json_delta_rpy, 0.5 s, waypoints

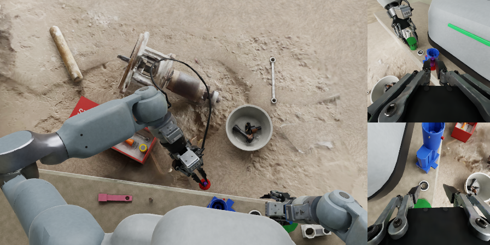R 148 -198 210, -3 46 -89, 98 17 6, 61. L 192 -4 311, -56 -60 -57, -73 68 1, 12. Camera 100 44 1551, 21 3 -98, 14 -99 0

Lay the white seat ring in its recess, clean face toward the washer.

{"right": {"position": {"x": -21.6, "y": -18.4, "z": -24.8}, "rotation": {"roll": -7.7, "pitch": 2.0, "yaw": 4.8}, "grip": 0.61}, "left": {"position": {"x": -7.5, "y": -3.4, "z": 0.2}, "rotation": {"roll": 0.5, "pitch": -0.9, "yaw": -1.6}, "grip": 0.00}}
